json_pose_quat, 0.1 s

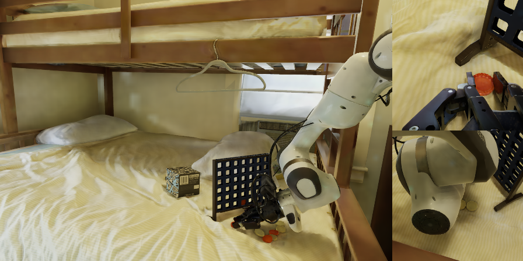R 639 -56 94, 72 42 -56, 50 -86 0, 30. Camera 189 596 572, 71 -68 -19, -69 -72 4
{"arm": {"position": [0.639, -0.056, 0.094], "rotation": [0.122, -0.851, -0.230, -0.455], "gripper": 0.030}}

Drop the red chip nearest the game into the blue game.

{"arm": {"position": [0.631, -0.055, 0.120], "rotation": [0.101, -0.840, -0.309, -0.434], "gripper": 0.000}}
